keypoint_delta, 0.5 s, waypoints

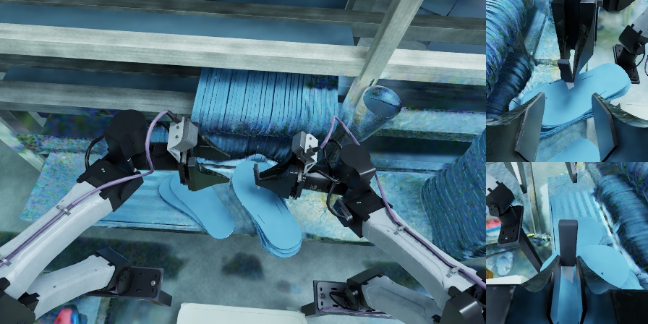R 60 606 306, -98 5 20, 20 12 97, 17. L -27 551 306, 100 7 3, 3 0 -100, 53. Camera 858, 2 87 50, 100 -3 0

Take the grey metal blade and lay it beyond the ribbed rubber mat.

R489482498502494485490487453 L516507500495490485506491476
